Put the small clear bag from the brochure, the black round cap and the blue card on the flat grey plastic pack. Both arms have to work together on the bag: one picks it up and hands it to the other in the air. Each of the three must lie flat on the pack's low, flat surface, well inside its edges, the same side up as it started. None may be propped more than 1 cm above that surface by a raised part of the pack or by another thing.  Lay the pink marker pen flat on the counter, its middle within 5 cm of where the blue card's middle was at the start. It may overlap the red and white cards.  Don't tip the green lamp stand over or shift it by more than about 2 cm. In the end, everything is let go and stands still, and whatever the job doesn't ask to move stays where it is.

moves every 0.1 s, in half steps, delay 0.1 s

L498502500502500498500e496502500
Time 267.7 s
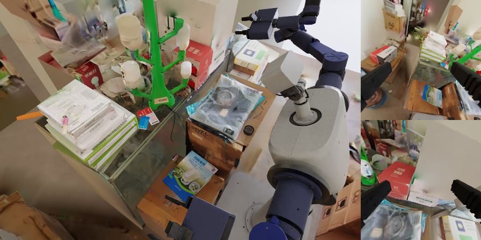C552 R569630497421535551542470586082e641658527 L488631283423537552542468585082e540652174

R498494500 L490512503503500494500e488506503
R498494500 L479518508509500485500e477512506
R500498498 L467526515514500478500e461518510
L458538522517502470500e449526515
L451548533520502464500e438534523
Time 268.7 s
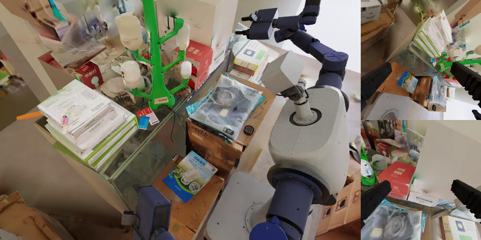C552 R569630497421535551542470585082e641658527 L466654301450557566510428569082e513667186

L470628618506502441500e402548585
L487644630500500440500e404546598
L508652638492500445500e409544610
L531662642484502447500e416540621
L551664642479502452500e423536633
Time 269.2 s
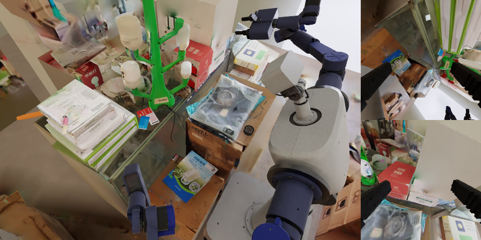C552 R569630497421535551542470586082e641658527 L462690334485574566469433568082e488678211

L570666635476502458500e434532640
L585666622470504467500e446528642
L596664609465504473500e457522649
L602658592464504482500e469516650
L602650574465504490500e483510647
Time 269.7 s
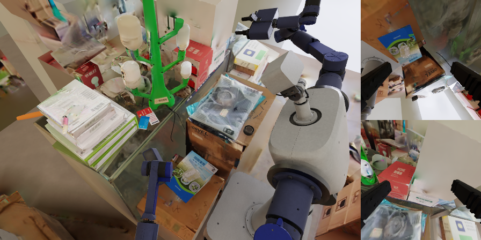C552 R569630497421535551542470586082e641658527 L482734367513589545451466581082e474686249

L596640556463502496500e493506642
L589626541466504502500e504502634
L577612528469504507500e511498624
L562600516473504511500e518496613
L549586509477504514500e522496598
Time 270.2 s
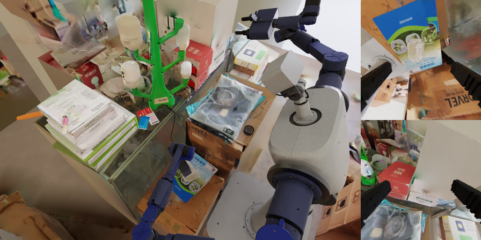C552 R569630497421535551542470586082e641658527 L505769379514598516451493587082e474688283

L537572504480504516500e523494586
L526556503483504514500e524494572
L518544500489504511500e520494554
L510530497493504509500e514494537
L504516496495502507500e508496521
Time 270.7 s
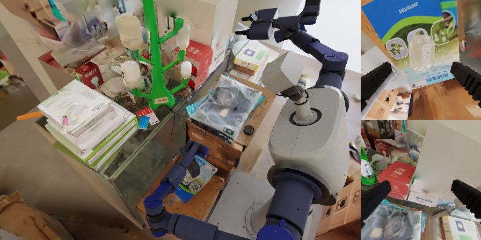C552 R569630497421535551542470586082e641658527 L513786381502600501454500589082e479687303

L500504496e503498508
L500500496
L497500494
L497500494
L497500494
L497500494
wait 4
L500510500
L498522500500502500500
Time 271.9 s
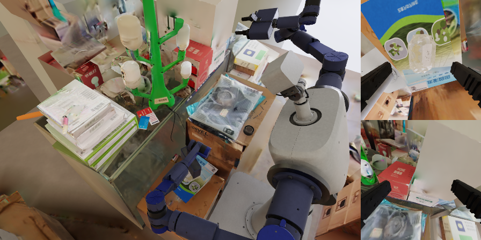C552 R569630497421535551542470586082e641658527 L513786382500600500454500589082e480687305

L496548500500504500500
L496570500500506500500
L498570498
L500560498
L502544498
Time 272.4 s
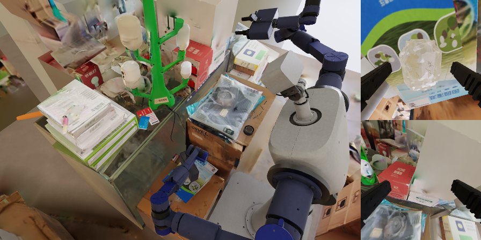C552 R569630497421535551542470586082e641658527 L511800381500600500457500590082e483692306

L502532500
L500516500500500500460
L500504500500500500460
L500500500500500500462
L500500500500500500479
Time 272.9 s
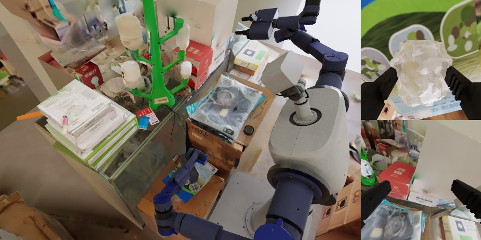C552 R569630497421535551542470586082e641658527 L511805381500600500457500590051e485695307

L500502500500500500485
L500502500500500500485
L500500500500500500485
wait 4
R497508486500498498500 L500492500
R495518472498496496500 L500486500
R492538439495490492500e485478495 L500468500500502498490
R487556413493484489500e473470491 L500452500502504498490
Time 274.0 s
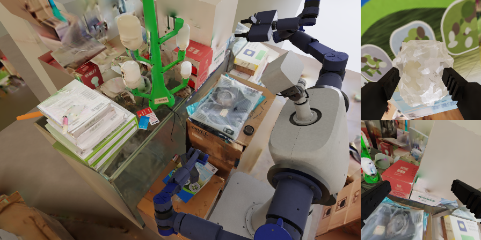C552 R568633493421538548540471587082e637658525 L512804381500600500458500591048e485694306

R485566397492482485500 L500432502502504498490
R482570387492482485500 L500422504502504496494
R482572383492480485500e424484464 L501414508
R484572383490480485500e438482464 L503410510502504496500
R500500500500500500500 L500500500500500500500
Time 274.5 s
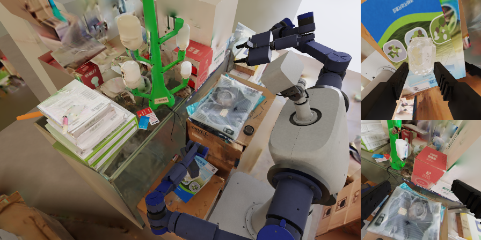C552 R564651465421552532522475594082e622654519 L513785382504600501461500592034e480686304

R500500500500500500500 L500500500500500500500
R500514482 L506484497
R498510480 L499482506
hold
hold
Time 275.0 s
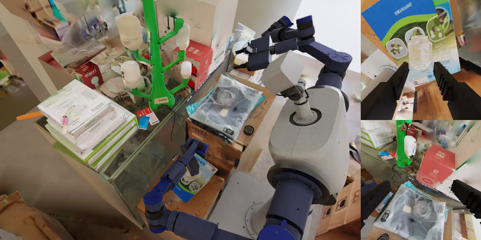C552 R564653461420552530519475595082e620653517 L513782383504600502461500592034e479684304

hold
L502516498500498502540
L504532498498498504540
L506538497497498506536
L506538497499498506520
L504522498500498502505
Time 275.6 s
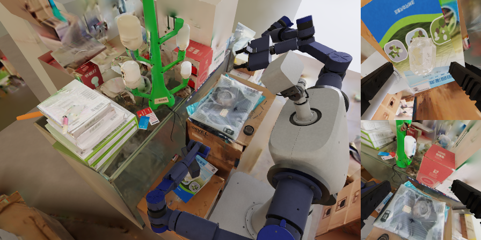C552 R564653461420552530519475595082e620653517 L513788382500600500460500591079e480686306

L502506500
hold
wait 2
L500516504
L501532506
L501554506
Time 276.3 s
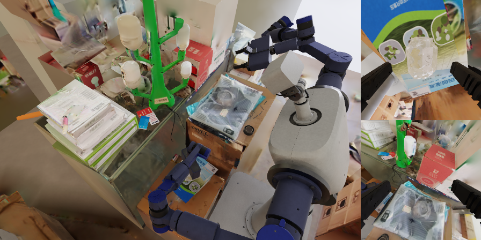C552 R564653461420552530519475595082e620653517 L513792382500600500459500591081e482689307

L503570506500502500500
L504558504
L504542500
L502522500500500500460
L500506500500500500460
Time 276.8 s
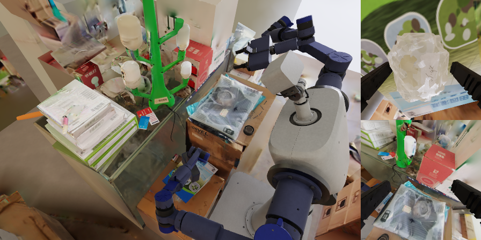C552 R564653461420552530519475595082e620653517 L514805383500600500459500591075e486695309

L500500500500500500462
L500500500500500500479
L500500500500500500481
L500500500500500500481
L500500500500500500481
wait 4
L500484500
L500468500
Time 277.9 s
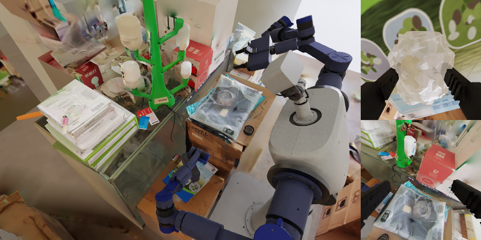C552 R564653461420552530519475595082e620653517 L514805383500600500460500591052e486695309

L500462500
L498460500
L498476500
L498494500
hold
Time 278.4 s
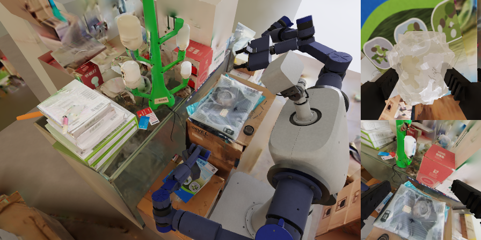C552 R564653461420552530519475595082e619653517 L514798384500600501460499592052e484691308

hold
R499510486500498498500 L500488500
R495518472498496496500 L502476500
R490538439495490492500e474484483 L500450502500504498490
R487556411493484489500e461482472 L500426502502504496490
R485566395493480487500 L501404508503504494490
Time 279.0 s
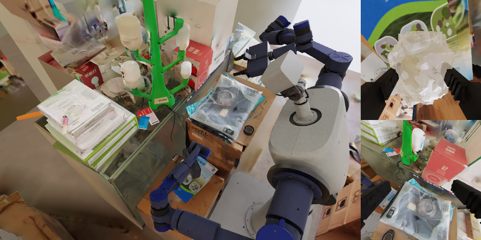C552 R562659453421557525514477596082e614653514 L515790383502600501461500592052e482688308

R484572385492480485500 L505392510501504494490
R484578383490480483500e438512446 L508388515502504496490
R482580385490480483500e453510455 L510388521504506496490
R476588400492480485500 L517390526503506494490
R470596405490478485500 L519392530503504494490
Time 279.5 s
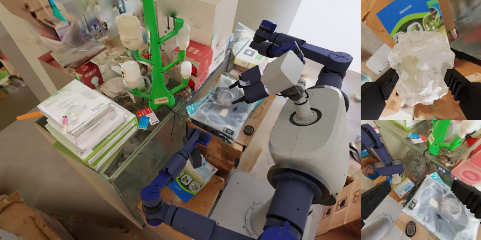C552 R557679424427568506494485599082e600657501 L517763387507600502465500594052e477675307

R465606419490478483500 L524394536504504496490
R461612432490480481500 L528396539502506496490
R459610452490482483500 L528410537502506496490
R458606468490484485500 L526424536504504496490
R470578483493490489500 L519450526
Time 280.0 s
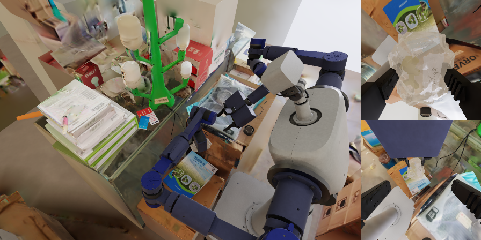C552 R547706405439578486473496596082e600677497 L524737396512599504469500595052e478663314

R481550492495494494500 L512468517
R492522497 L505486508
R498506500 L502496502
hold
hold
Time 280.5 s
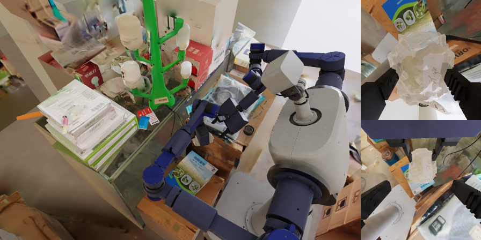C552 R543715404443580482470500595082e604684498 L526731399513599505470499595052e480659317

R488512497
R477524496
R461548494
R447566489
R457556490
R473538493
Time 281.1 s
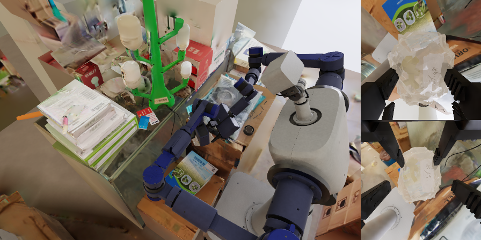C552 R534725403442580482470500595082e604689496 L526731399513599505470499595052e480659317

R487516495500500500460
R498504498500500498460
R500500500500500498462
R500500500500500500479
R500500500500498502484
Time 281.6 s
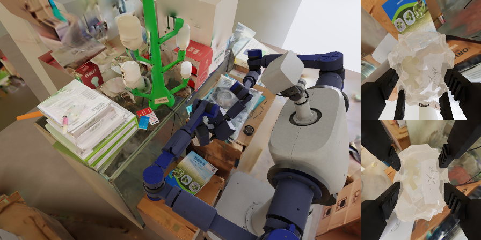C552 R532728401443580481470501596049e604691494 L526731399513599505470499595052e480659317

R500500500500498500484
R500500500502500500484
hold
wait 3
L500500500500500498531
L500502500500500498531
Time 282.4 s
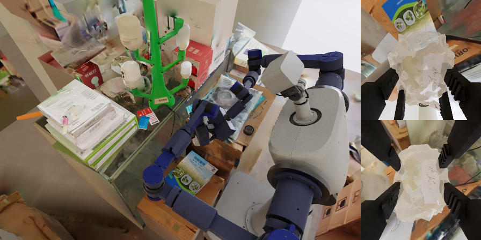C552 R532728402443580482470500595049e604691494 L526731399513599505469499595056e480659317

L498502500500502500522
L498500500500502500506
hold
hold
R513498505 L494486499
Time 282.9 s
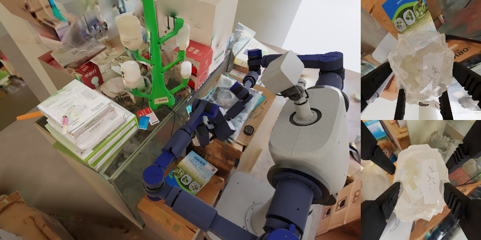C552 R532728402443580482469500595049e605691495 L526731399513599505470499595081e480659317

R525496509 L488470497
R543494530500496500490 L468438497499502506500
R557494548498490502490 L450410499499504512500
R541498582496482504490 L420414520498512534500
R521502608497474506490 L395430539496518555500
